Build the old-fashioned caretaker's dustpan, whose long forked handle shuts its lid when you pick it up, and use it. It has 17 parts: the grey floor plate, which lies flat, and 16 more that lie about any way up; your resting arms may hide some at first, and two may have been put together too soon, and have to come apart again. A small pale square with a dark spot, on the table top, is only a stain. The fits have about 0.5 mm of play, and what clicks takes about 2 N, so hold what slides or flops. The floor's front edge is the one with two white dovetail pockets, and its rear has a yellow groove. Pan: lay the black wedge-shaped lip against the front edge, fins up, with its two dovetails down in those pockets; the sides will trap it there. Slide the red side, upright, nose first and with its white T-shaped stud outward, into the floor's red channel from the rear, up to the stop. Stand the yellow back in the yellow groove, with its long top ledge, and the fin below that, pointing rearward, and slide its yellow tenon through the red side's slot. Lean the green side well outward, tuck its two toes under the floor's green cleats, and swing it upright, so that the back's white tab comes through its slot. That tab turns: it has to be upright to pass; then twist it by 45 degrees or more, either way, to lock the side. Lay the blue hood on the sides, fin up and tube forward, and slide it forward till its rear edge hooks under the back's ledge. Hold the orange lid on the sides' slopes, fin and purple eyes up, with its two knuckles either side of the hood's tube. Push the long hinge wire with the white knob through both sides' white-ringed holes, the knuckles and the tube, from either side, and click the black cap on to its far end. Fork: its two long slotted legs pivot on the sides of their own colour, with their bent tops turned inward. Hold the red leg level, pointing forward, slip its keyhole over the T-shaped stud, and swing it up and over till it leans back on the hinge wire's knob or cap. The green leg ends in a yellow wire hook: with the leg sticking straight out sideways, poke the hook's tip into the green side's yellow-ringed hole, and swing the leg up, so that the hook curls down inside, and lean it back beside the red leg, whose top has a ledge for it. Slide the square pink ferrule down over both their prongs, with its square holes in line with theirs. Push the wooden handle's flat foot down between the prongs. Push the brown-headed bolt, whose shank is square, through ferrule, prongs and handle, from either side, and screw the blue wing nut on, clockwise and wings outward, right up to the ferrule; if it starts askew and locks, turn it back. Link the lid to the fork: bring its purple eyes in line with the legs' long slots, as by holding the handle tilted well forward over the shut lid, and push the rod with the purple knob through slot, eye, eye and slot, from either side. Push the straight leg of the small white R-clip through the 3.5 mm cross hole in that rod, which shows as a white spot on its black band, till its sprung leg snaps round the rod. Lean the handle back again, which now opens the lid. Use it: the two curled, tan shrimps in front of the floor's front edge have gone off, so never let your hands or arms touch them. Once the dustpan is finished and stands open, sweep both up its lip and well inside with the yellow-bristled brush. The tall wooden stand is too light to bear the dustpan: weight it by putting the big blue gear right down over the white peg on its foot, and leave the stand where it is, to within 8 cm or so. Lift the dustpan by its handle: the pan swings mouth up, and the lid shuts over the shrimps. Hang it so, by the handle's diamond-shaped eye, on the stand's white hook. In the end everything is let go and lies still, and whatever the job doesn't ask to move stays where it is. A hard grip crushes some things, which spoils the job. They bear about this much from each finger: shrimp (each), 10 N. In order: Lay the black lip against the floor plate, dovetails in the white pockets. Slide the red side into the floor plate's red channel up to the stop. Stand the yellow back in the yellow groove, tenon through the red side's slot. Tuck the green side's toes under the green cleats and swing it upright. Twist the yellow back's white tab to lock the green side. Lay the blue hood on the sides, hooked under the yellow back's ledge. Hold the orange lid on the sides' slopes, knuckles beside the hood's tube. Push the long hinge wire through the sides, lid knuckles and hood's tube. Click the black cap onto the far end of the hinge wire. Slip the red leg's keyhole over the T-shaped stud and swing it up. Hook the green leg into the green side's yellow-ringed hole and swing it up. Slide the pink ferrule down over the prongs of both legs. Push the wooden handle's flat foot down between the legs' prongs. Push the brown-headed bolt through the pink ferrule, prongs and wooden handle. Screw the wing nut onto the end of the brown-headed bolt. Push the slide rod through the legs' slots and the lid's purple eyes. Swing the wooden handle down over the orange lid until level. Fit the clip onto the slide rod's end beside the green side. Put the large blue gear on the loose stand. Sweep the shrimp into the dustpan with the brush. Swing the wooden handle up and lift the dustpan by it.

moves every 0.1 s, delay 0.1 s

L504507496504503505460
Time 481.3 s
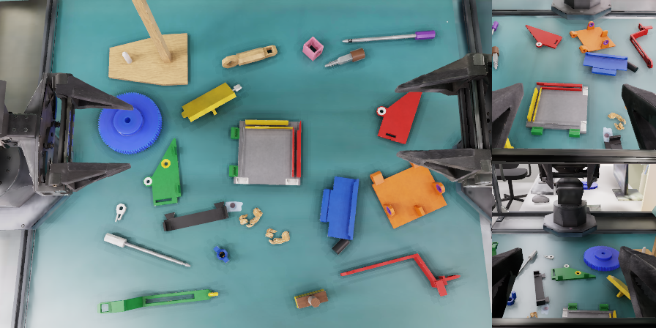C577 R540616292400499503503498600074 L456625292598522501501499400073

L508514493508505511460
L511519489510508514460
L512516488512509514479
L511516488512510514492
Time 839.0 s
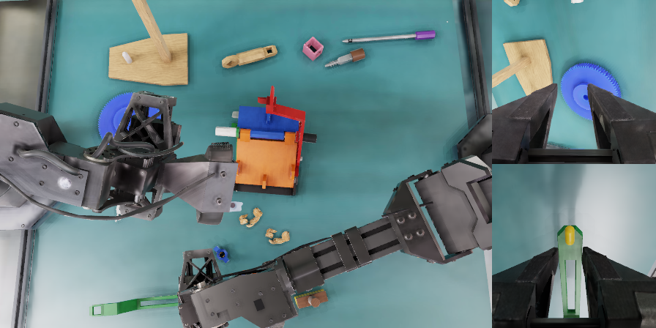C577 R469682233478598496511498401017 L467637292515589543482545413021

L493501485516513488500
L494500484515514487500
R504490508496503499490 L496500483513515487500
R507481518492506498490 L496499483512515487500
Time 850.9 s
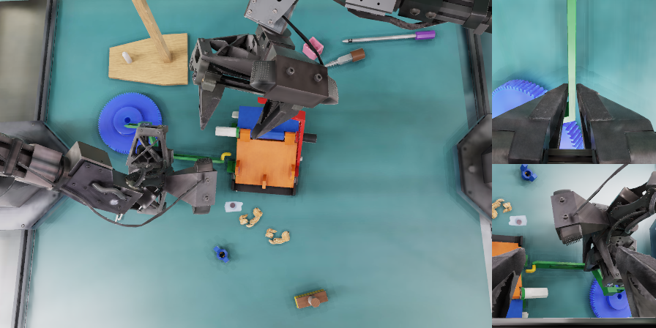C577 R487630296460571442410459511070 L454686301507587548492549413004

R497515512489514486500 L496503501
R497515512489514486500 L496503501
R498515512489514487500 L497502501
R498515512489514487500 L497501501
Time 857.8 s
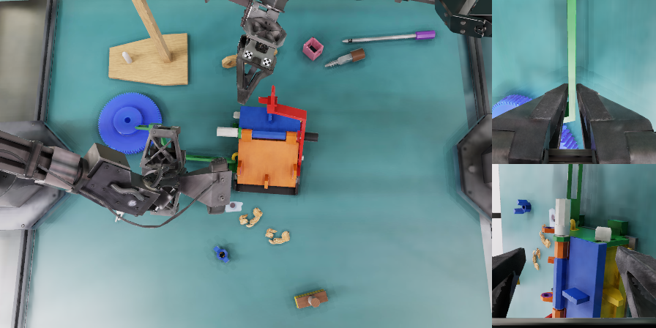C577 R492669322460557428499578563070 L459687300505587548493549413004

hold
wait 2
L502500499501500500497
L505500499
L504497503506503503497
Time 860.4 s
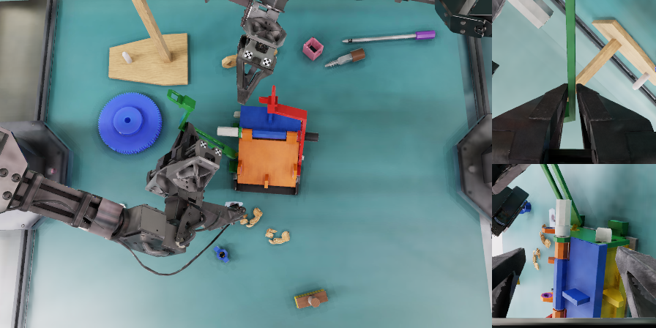C577 R492669322460557428499578563070 L469668308505532595427566482004

L513488497506507515497
L514489498503506517497
L515490499502506517497
L515491499501505517497
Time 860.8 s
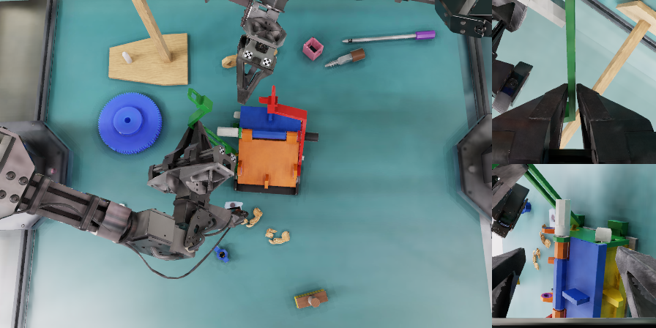C577 R492669322460557428499578563070 L473664308505528596415552490004

L515492499501505516497
L510495499501504510497
L509497498501504509497
L510496498501504510497
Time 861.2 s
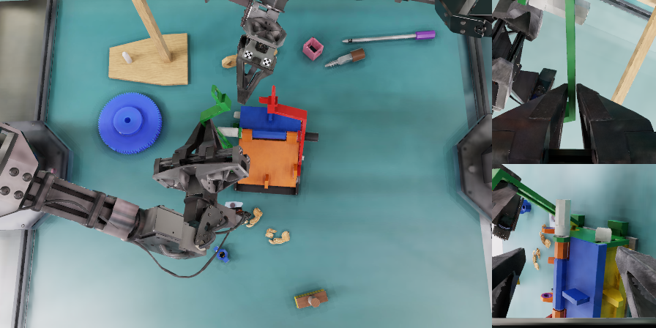C577 R492669322460557428499578563070 L478662308505527596407536495004

L511496498500504510497
L507498498500502506497
L506498498500502505497
L507498498500502506497
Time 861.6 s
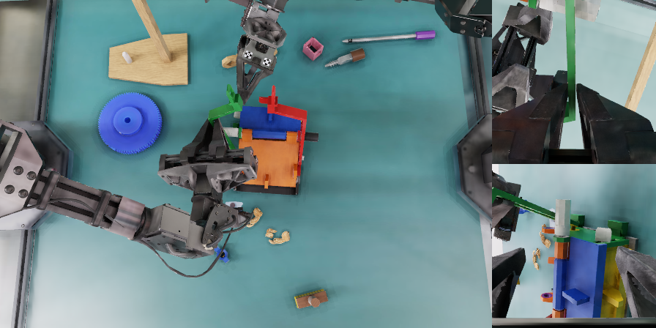C577 R492669322460557428499578563070 L481661308505527596403526497004

L508498498500503508497
L508498497500503508497
L506499498500502505497
L503499497
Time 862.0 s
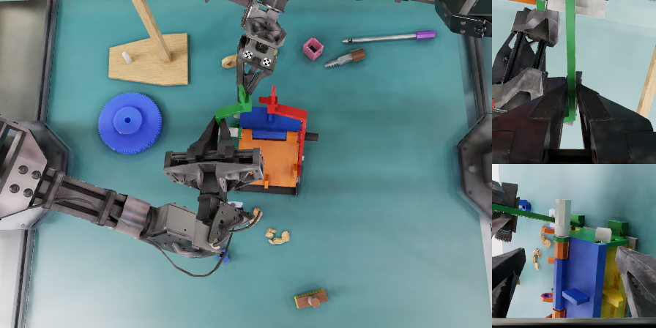C577 R492669322460557428499578563070 L483660308504528596401517500004

L502500497
L501500498
L501500498
L500500498
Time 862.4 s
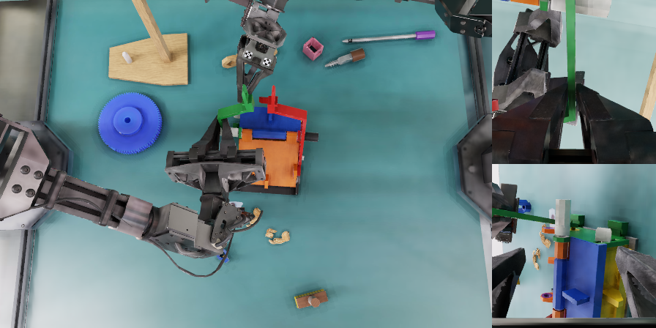C577 R492669322460557428499578563070 L484660308505528596401516500004

L500500498
L500500498
L500500498
L500500498
L500500498
L500500498
L500500498
L500500498
hold
L503499498501502504497
L506499498501502506497
L505499498501501505497
L505500500502501505497
L507499501502501506497
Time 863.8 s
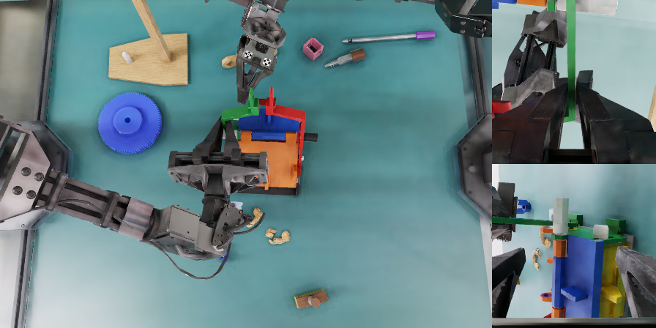C577 R492669322460557428499578563070 L485660307506527596401510503004

L506500501502500505497
L506500502502500505497
L507499502502500506497
L505500502502500505497
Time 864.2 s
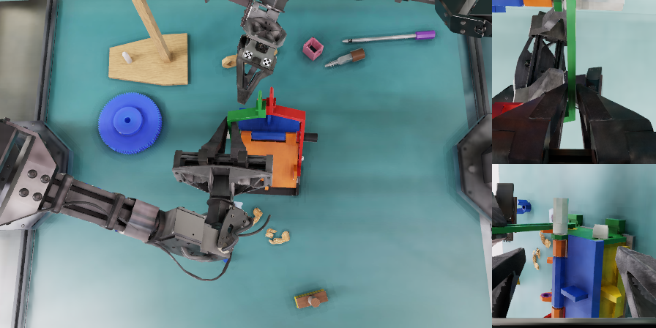C577 R492669322460557428499578563070 L488660307506526596400502506004

L502500503
L501500503
L501501503
L500500503
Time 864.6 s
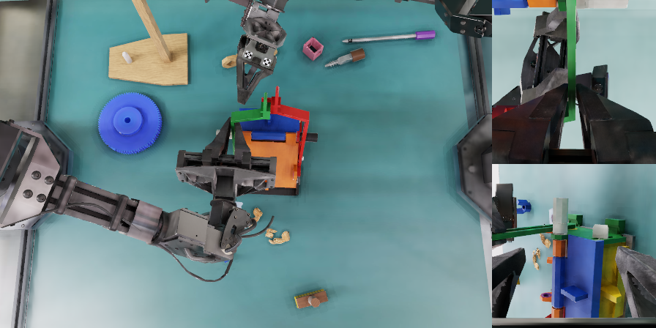C577 R492669322460557428499578563070 L489660306506525597400500506004

L500500504
L500500504
L499501503
L499501502
L499501502
L499500502
L499500502
L499500502
L500501502
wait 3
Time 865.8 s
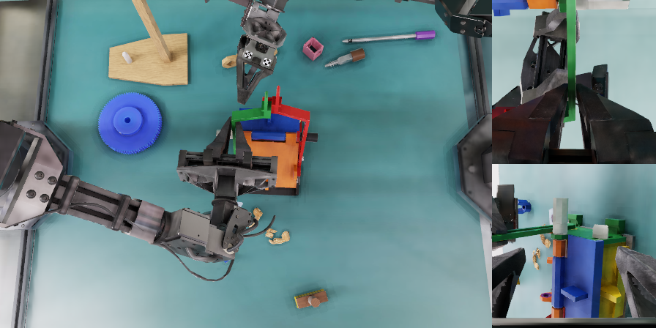C577 R492669322460557428499578563070 L489660307505525597400500506004

hold
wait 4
L499500500500500500514
L500500500500500500511
L500498499500500499507
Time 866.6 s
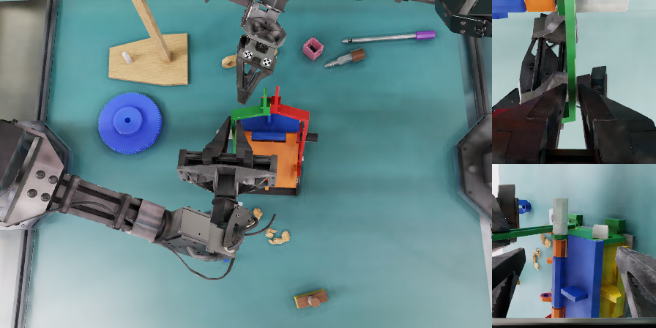C577 R492669322460557428499578563070 L488661307504526597400499505014

L501496499
L501497499
L501497499
L500494489
L499493481
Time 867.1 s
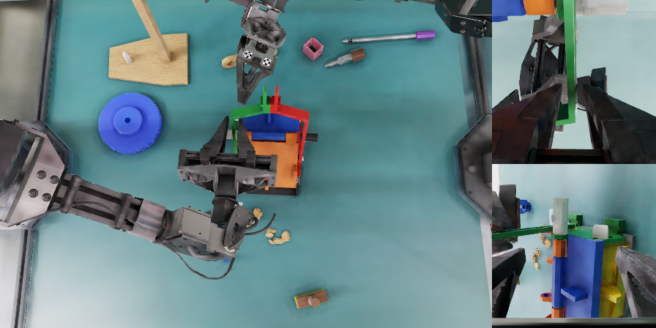C577 R492669322460557428499578563070 L488661307504525597400499505014

L500493478
L501493478
L501494483
L501495486
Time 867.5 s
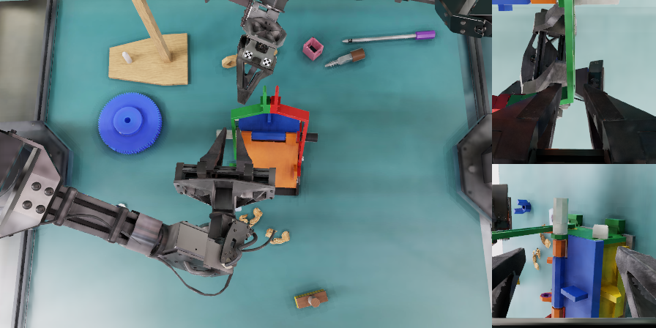C577 R492669322460557428499578563070 L488659301505525597400500505014

L501496488
L501497488
L501497488
L501498488
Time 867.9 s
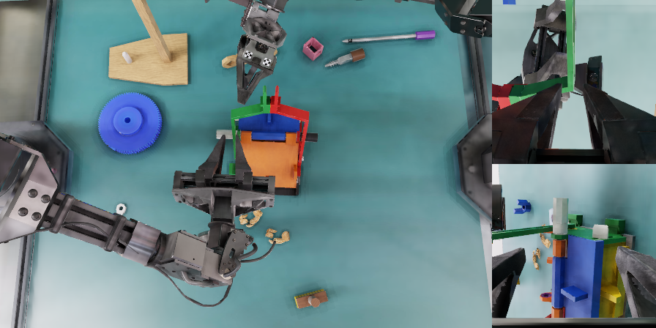C577 R492669322460557428499578563070 L487658298504525597400501504014

L501499491
L502500493
L502500495
L502499497
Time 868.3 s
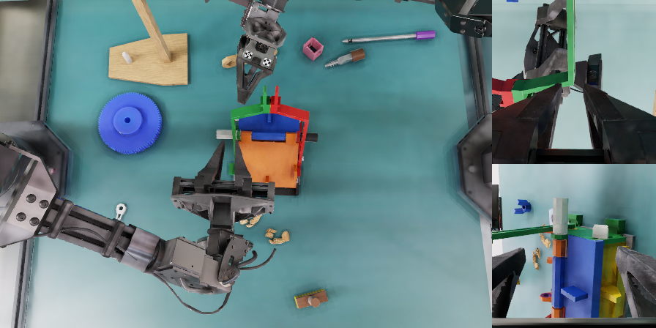C577 R492669322460557428499578563070 L487657296504525597400501504014

L502500497
L501500497
L501500497
L502500497
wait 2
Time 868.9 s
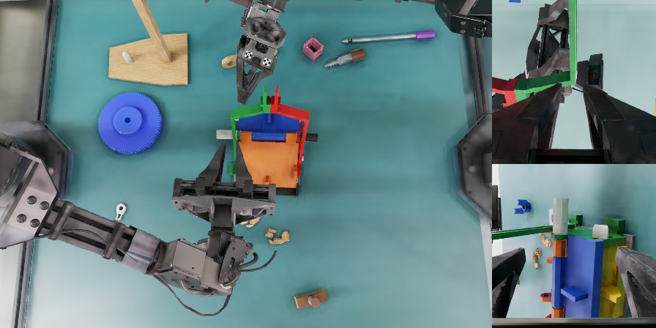C577 R492669322460557428499578563070 L488657295505525597400500505014

hold
hold
hold
R506502504504503494472
R513504507508506489472
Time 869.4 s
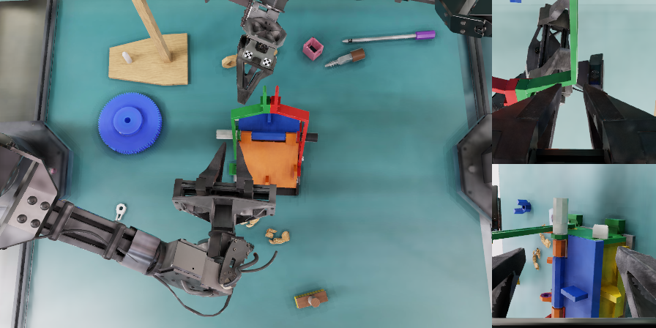C577 R492669322461558429500578563064 L488657295505525597400500505014

R518504509511508486484
R521504510512508485500
R522505512513509485500
R522506512513509485500
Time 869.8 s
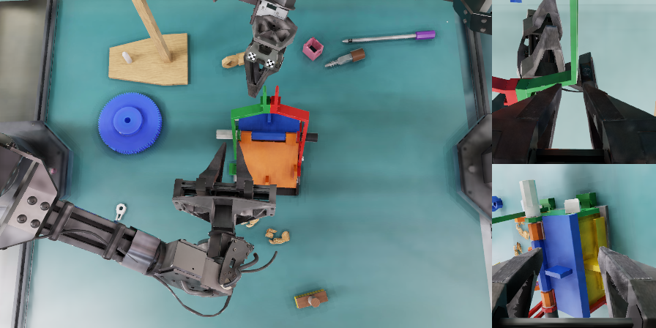C577 R500672327467574442522566572042 L488657295505525597400500505014

R522506513514510486500
R523507514515511487500
R523507515516511488500
R523506516516511489500
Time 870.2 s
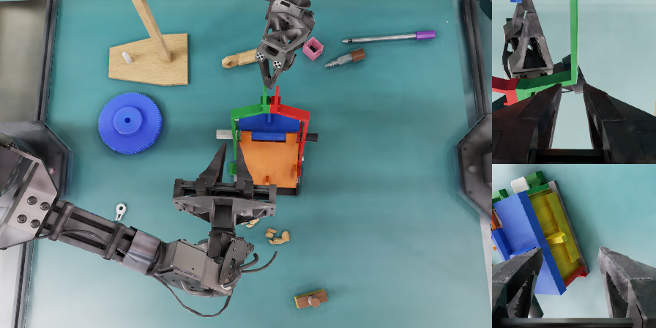C577 R508674332473588460542548577042 L488657295505525597400500505014

R523507518516511490500
R524507520517511491500
R524507522518511492500
R524507522519511493500
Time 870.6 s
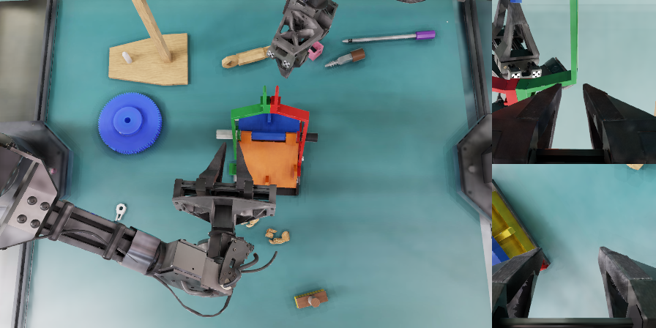C577 R517676340480596481559527576042 L488657295505525597400500505014

R515504513513506496500
R512504512512505498500
R513505512512505498500
R513505513512505498500
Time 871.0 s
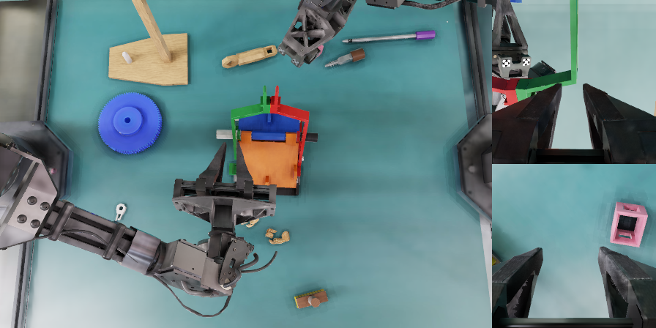C577 R523677345483598499567513574042 L488657295505525597400500505014

R508504508509503499500
R507503506508502499500
R506503506507502500500
R506503506507502500500
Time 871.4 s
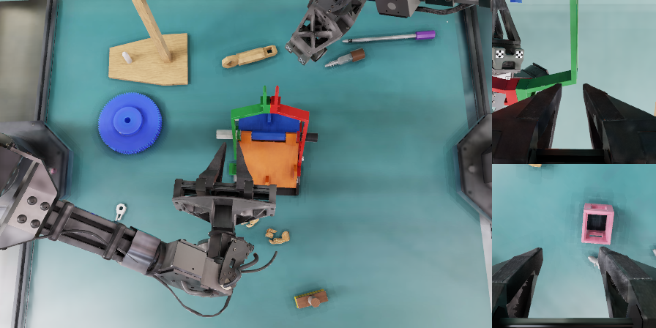C577 R526677348483598508570506572042 L488657295505525597400500505014

R505503506507502500500
R505502506506502500500
R505503505506502500500
R505503504506502500500
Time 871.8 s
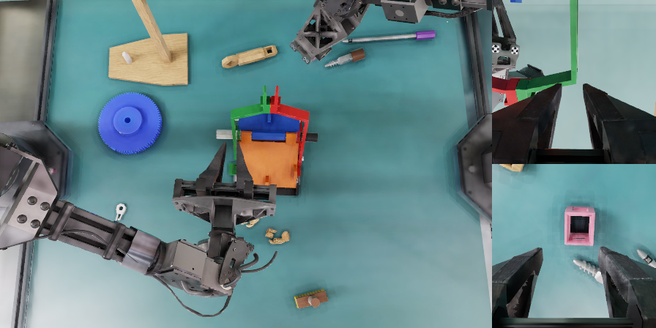C577 R528678350484598515572502570042 L488657295505525597400500505014

R502503502504501500500
R500502501
R499502499
R499502498
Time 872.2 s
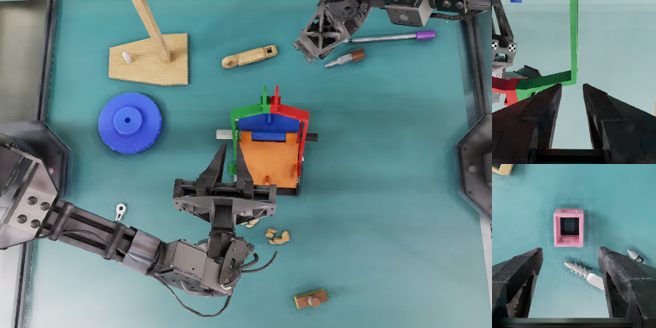C577 R529678351484597518573499569042 L488657295505525597400500505014

R499502498
R499502499
R499502499
R499502499
hold
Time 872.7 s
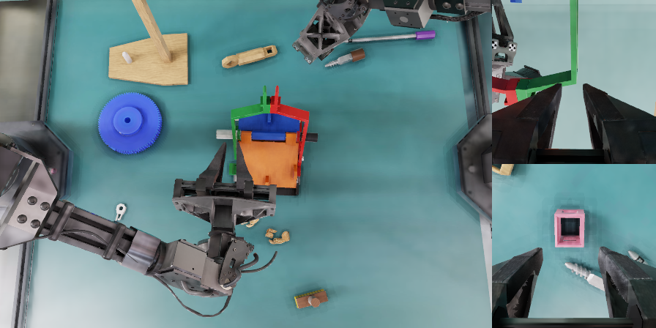C577 R529678351483597519573499569042 L488657295505525597400500505014

hold
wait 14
R499508501501500499500
R497515503502501498500
R497513502
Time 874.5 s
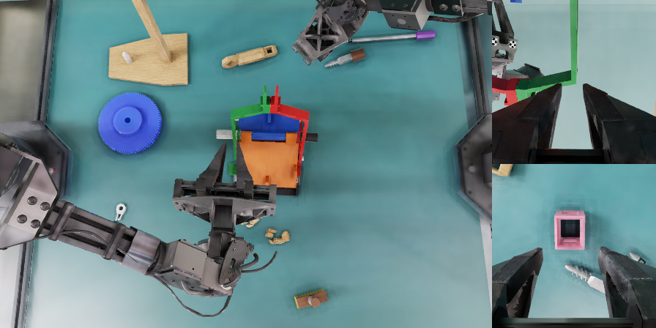C577 R529680352485597520573498568042 L488657295505525597400500505014

R496511502502500499500
R496511503
R496509503502500500500
R497508503
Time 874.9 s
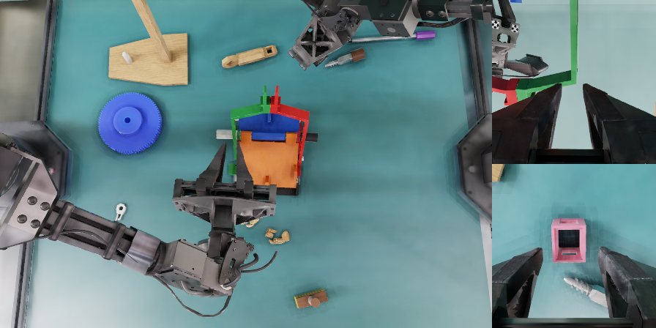C577 R528686352487597522574495567042 L488657295505525597400500505014

R497507502
R497506502
R497505502
R497506502
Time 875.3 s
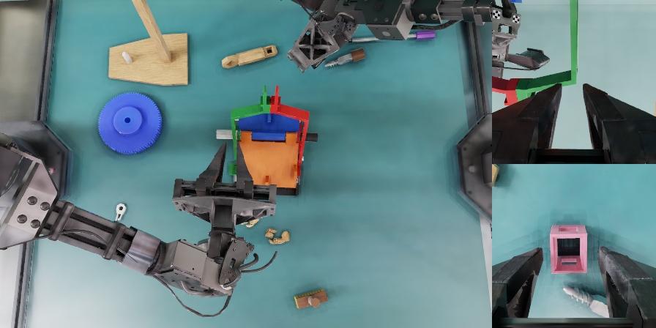C577 R528688353487597522573495568042 L488657295505525597400500505014

R497505503
R498502503
R498499502
R498498502
